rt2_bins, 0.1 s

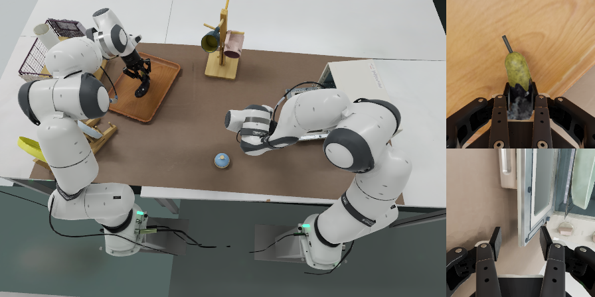R 392 -289 45, 13 -87 -48, 7 -48 88, 50. L 636 416 56, -12 -27 -96, 33 -92 21, 31. Camera -153 8 1077, 40 1 -92, 6 -100 2

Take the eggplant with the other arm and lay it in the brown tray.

0 129 122 128 128 128 128 107 128 130 123 129 128 128 255
